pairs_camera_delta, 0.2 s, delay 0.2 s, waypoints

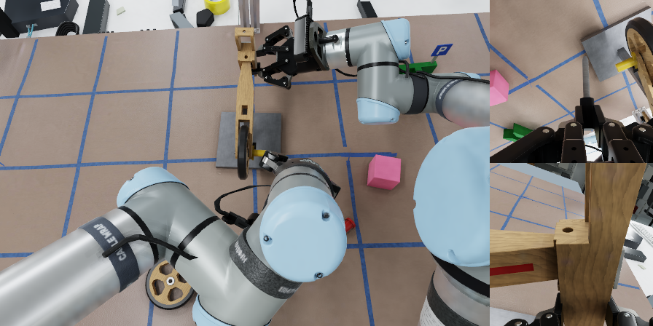R 21 -234 763, -87 -1 49, 4 -100 5, 38. L 95 7 586, 13 -19 97, -89 -46 3, 14. Camera 801, -6 -41 -91

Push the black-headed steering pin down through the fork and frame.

R: position x=+0 y=+0 z=+0 rotation rx=+0.1 ry=+0.0 rz=+0.0 grip=-38 | L: position x=+0 y=-4 z=+2 rotation rx=+0.3 ry=+0.3 rz=+0.1 grip=-14
